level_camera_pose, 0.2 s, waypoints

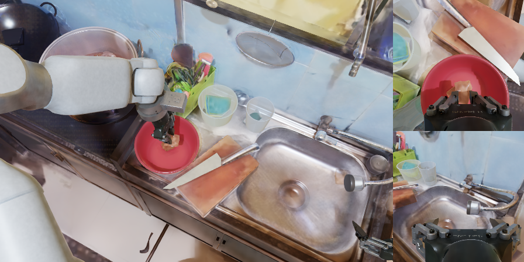R 437 821 162, -13 60 79, 99 0 16, 102. L -74 885 403, 16 99 -3, -23 1 -97, 21. Camera 1007, 0 90 44, 100 0 0
R609705291487560579599500516102 L481721351516599497477501403021

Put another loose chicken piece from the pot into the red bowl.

L483730349516599496476500403016
